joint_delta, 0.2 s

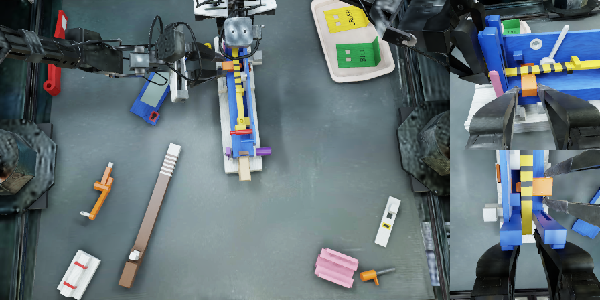R joints -32 35 -28 12 89 -125, 231 -23 104, -22 0 -98, -4 100 1, 11. L joints 32 18 41 38 -50 -15, 175 4 90, 5 -96 -27, -100 -4 -7, 17. Camera -199 8 874, 24 0 -97, -4 -100 -1

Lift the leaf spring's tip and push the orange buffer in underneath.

R500500500500500500489 L499502497499500500483
